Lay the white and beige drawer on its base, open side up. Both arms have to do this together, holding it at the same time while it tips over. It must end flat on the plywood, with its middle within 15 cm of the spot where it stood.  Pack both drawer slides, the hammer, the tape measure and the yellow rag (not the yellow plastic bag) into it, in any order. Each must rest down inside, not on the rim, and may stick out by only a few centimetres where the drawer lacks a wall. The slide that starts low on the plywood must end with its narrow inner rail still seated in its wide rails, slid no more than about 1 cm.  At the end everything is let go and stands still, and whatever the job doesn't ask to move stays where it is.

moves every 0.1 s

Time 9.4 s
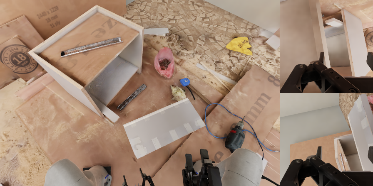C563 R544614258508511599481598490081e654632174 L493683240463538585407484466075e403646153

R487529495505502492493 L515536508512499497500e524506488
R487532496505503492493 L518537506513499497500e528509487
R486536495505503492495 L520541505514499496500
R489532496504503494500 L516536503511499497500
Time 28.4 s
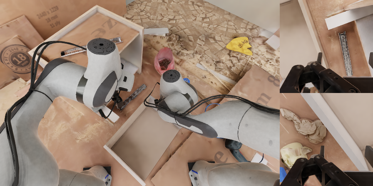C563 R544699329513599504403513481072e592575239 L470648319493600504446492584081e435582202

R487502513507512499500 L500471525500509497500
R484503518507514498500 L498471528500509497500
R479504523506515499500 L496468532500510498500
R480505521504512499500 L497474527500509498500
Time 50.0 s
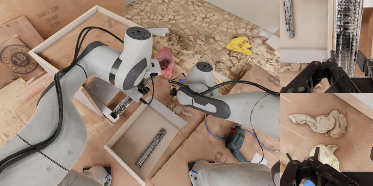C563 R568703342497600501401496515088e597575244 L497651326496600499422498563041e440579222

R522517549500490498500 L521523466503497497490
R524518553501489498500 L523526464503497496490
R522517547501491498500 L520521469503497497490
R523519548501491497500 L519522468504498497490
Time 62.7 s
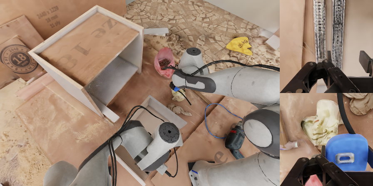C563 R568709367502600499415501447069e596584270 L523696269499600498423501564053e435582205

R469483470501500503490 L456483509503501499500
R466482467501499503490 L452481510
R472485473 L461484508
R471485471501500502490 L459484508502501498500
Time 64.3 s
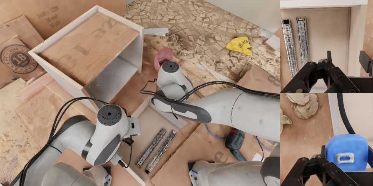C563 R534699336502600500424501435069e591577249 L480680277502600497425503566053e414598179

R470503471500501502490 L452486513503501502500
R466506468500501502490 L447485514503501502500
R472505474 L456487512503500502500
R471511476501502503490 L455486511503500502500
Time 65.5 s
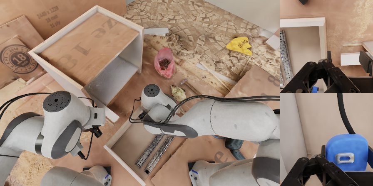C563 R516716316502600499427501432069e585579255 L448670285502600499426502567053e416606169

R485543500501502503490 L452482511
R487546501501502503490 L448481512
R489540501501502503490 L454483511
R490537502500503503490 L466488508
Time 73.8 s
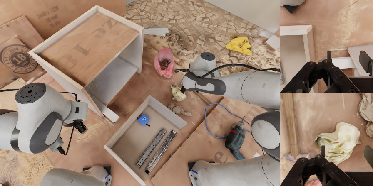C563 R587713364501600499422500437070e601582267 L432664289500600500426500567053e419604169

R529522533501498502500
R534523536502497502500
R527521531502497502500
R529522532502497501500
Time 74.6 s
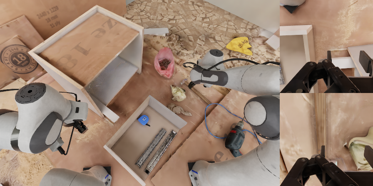C563 R605720377501600499422501438070e606589279 L432664289500600500426500567053e419604169

R525535528501497502500
R525540528501497502500
R520535525502497502500
R514536521502498502500
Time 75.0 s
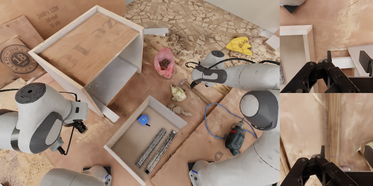C563 R611728381501600498422500437070e608594286 L432664289500600500426500567053e419604169

R507535516502498501500
R503534513502497501500
R502531512502498501500
R502528511502498501500
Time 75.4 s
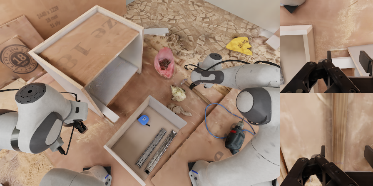C563 R612735382501600498422500437070e609598290 L432664289500600500426500567053e419604169

R502524511502498501500
R502522510503498501500
R502520510503499501500
R502520509503499501500
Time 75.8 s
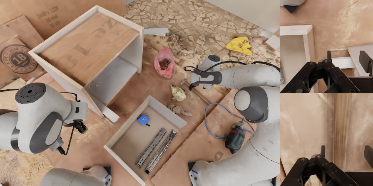C563 R612739383501600498423500437070e610600292 L432664289500600500426500567053e419604169

R502518509
R502516509
R502515509
R502513509
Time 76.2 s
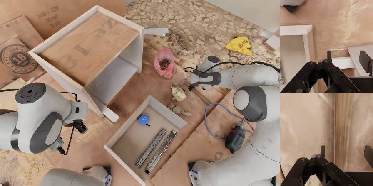C563 R612741383501600499423500437070e610601293 L432664289500600500426500567053e419604169

R501512509
R501511509
R501511508
R501510508
R501510508
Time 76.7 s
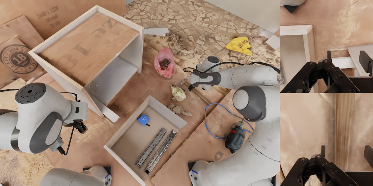C563 R612742383501600499423500437070e610602293 L432664289500600500426500567053e419604169

R501510507
R502507505
R502504503
R502500501
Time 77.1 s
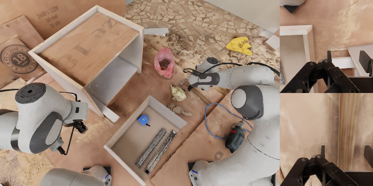C563 R613744385501600501423501436070e610604295 L432664289500600500426500567053e419604169

R501498500
R500497499
R500498499
R499498498
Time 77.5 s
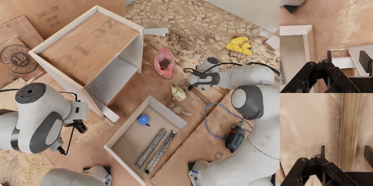C563 R613744385501600501423501436070e611604295 L432664289500600500426500567053e419604169

R499498498
R498498498
R498498498
R498498498
R498498498
R499498498
R499498498
R500498498
R500498498
R500499498
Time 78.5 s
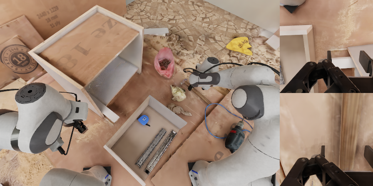C563 R613744386500600501423501436070e611604295 L432664289500600500426500567053e419604169

R500499497
R500500497
R499500497
R499500497499500500460
R500500498499500500460
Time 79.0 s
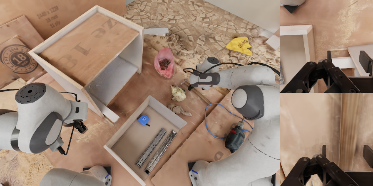C563 R613744385500600501423501436062e611604295 L432664289500600500426500567053e419604169

R500500498499500500460
R500500499499500500460
R500500500500500500460
R500500500500500500463
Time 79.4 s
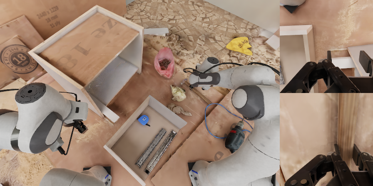C563 R613744385500600500423500436027e611603295 L432664289500600500426500567053e419604169

R500500501500500500473
R500500501500500500474
R500500501500500500474
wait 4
R500477500
R499453499500501500490
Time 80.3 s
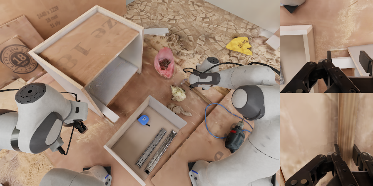C563 R613743385500600500423500436027e610602293 L432664289500600500426500567053e419604169

R487438489500507500490
R475430478501513501490
R466441468501517501490
R463455461501518501490
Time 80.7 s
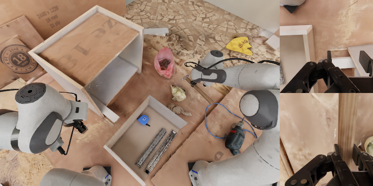C563 R608726381500600500418500443027e608593284 L432664289500600500426500567053e419604169

R463466459501519500490
R473478468501515500490
R474479470501516501490
R474477471501517501490
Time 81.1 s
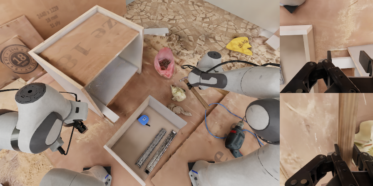C563 R599719372501600499410500456027e604586275 L432664289500600500426500567053e419604169

R470474470501519501490
R475477476501515501490
R473475475501515501490
R472474474502516501490
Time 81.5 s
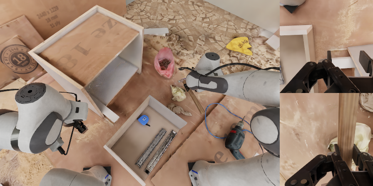C563 R592714364501600499405501468027e601582267 L432664289500600500426500567053e419604169

R469473471502518501490
R474477476502515501490
R472476474501515501490
R471475473501517501490
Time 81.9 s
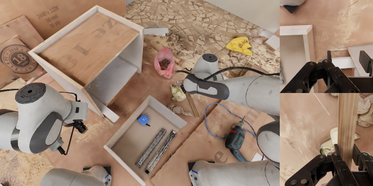C563 R585708357501600499402501482027e599579259 L432664289500600500426500567053e419604169

R468474471501519501490
R474478477502515501490
R472478475502515501490
R471478473502516501490
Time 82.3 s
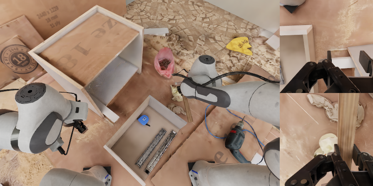C563 R577703350502600499400502496027e598576251 L432664289500600500426500567053e419604169

R467477470501518502490
R473480476502514502490
R472481475502514502490
R470482473502515501490
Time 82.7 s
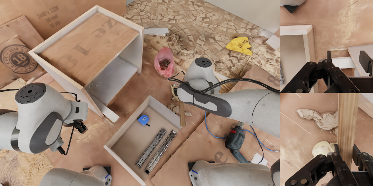C563 R569699342502600499400502509027e597575243 L432664289500600500426500567053e419604169

R466482469501517501490
R471485476501514501490
R470486475502513502490
R469488474502514502490
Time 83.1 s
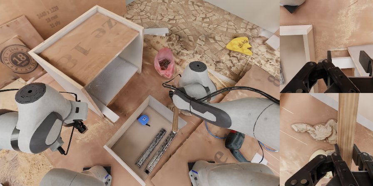C563 R561696334502600499402502521027e596575236 L432664289500600500426500567053e419604169

R465490469502516502490
R471491475501512502490
R469494474501512502490
R468497473501512502490
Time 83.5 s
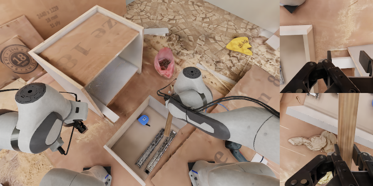C563 R553696326502600499405502531027e596575230 L432664289500600500426500567053e419604169

R464500470501513502490
R470500477502510502490
R470504477502509502490
R469508478502509502490
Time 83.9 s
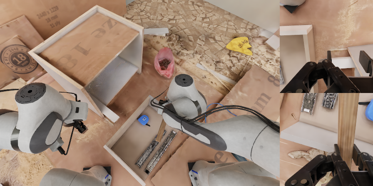C563 R546698317503600498408503539027e595575227 L432664289500600500426500567053e419604169

R465512476502509503490
R470510482503508503490
R469514482503507503490
R468518482502508504490
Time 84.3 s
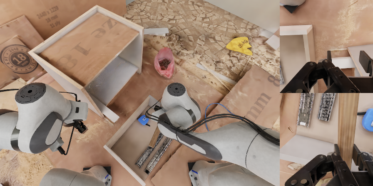C563 R539702310504600499410504544027e594575226 L432664289500600500426500567053e419604169

R464523479502508504490
R468519485501507504490
R470526487501506504490
R472532490500506504490
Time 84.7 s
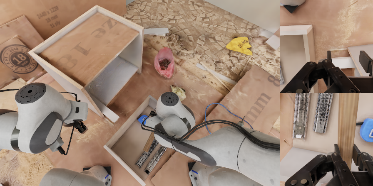C563 R533709304503600500413503548027e592575228 L432664289500600500426500567053e419604169

R473540490500506504490
R477533494500505503490
R481537498500503502490
R484540503501503502490
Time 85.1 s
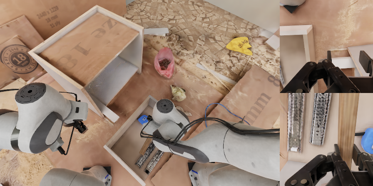C563 R530719300503600500414503551027e589576237 L432664289500600500426500567053e419604169

R486544505501503503490
R487538505500503503490
R487536504499502504490
R487531505499502504490
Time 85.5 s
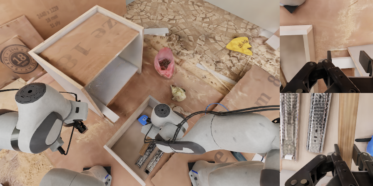C563 R530729299503600500414503551027e587578250 L432664289500600500426500567053e419604169

R487527507500502504490
R487524507500502503490
R487520508500502503490
R485517507500502503490
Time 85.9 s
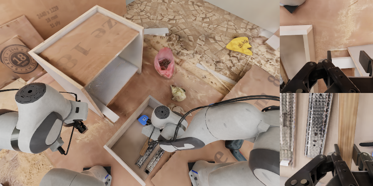C563 R530736299503600500414503551027e586580258 L432664289500600500426500567053e419604169

R484514507500502503490
R485513507501502503490
R485513506501502503490
R486513506501502503490
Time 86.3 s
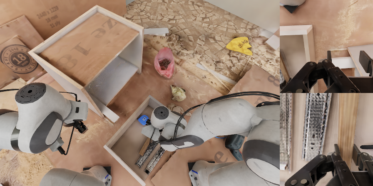C563 R530739300503600500414503551027e585582262 L432664289500600500426500567053e419604169

R486510506500502503490
R486507506500502503490
R487505507501502503490
R487504507501502503490
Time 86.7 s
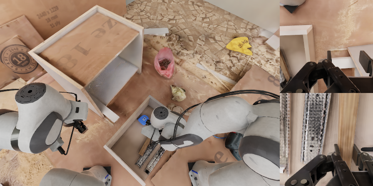C563 R530740299502600499414503552027e584583264 L432664289500600500426500567053e419604169

R488503507501502502490
R488503506
R489503505
R492503503
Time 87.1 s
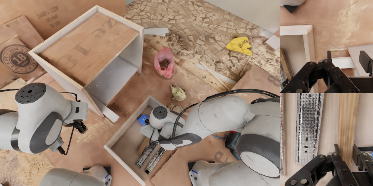C563 R527741301501600500415501553027e583583265 L432664289500600500426500567053e419604169

R496502502
hold
hold
hold
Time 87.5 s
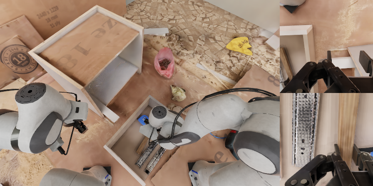C563 R526742301501600500415501553027e583584266 L432664289500600500426500567053e419604169

R501498500
R501498500
R501498500
R501498500
R501498500
R501498500
R501498500
R501498500501499500516
R501498500501499500516
R501498500501499500516
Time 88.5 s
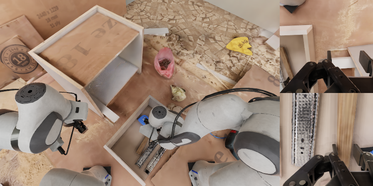C563 R526741302500600500415500553038e583584266 L432664289500600500426500567053e419604169

R502499499500500500508
R502501497
R503502496
R503503495
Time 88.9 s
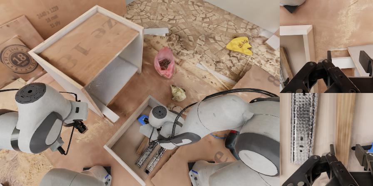C563 R526741302500600501415500553042e583584265 L432664289500600500426500567053e419604169

R502502496
R501502497
hold
hold
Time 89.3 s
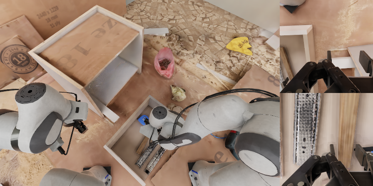C563 R527741301501600500415501553042e583583264 L432664289500600500426500567053e419604169

R499477500
R499453500
R502431501
R507417502502498498500
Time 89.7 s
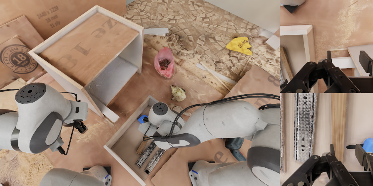C563 R524731301498600497416500554042e586580255 L432664289500600500426500567053e419604169

R514412504503497498500
R517412505503496498500
R525432514503494499500
R529451521502492501500
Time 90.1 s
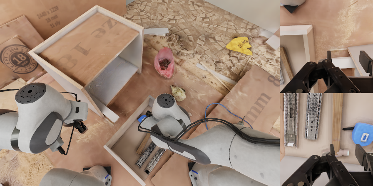C563 R528708305500600502414499552042e590575230 L432664289500600500426500567053e419604169

R532469527500491502500
R524485519498494502500
R525495520497493502540
R526500523497492502540
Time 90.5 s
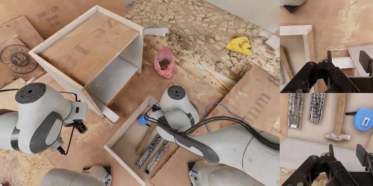C563 R536702312499600503411497546050e593575225 L432664289500600500426500567053e419604169

R530502529498491502540
R524503525498493502533
R525506528498492502524
R525508532499491501515
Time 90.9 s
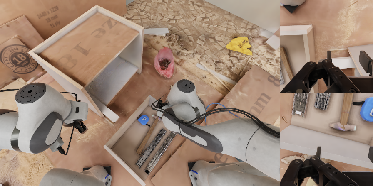C563 R545702319497600502409496540085e594575227 L432664289500600500426500567053e419604169

R528509538499490501505
R522509533499492501500
R522510536499492501500
R523511538499491500500
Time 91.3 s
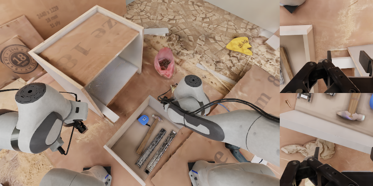C563 R553704326496600502406495534088e594575233 L432664289500600500426500567053e419604169

R527512542499490500500
R521511536499492500500
R522513538499492500500
R524514540499491499500
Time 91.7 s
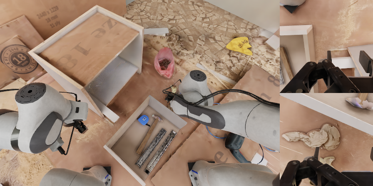C563 R561707334496600502404496528088e595575240 L432664289500600500426500567053e419604169

R528515543499490499500
R523514537498492499500
R524515539498492499500
R525517540499492499500
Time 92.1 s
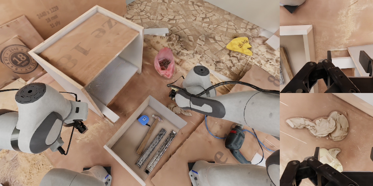C563 R569709342497600501402497521088e596576248 L432664289500600500426500567053e419604169

R527517542499491498500
R524516537499493499500
R522515535499493499500
R519514532499494499500
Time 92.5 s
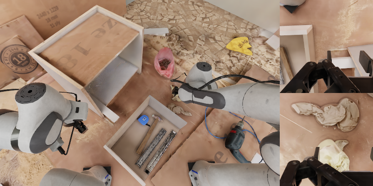C563 R576713350498600501401498516088e598578256 L432664289500600500426500567053e419604169

R517513530499494499500
R516512527499494499500
R514510525500495499500
R513509522500495499500
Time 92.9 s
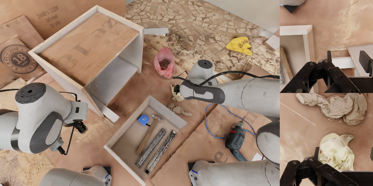C563 R579715354499600501401499513088e599579261 L432664289500600500426500567053e419604169

R511508520500496499500
R511508519500496499500
R511508518500496499500
R511508518500496499500
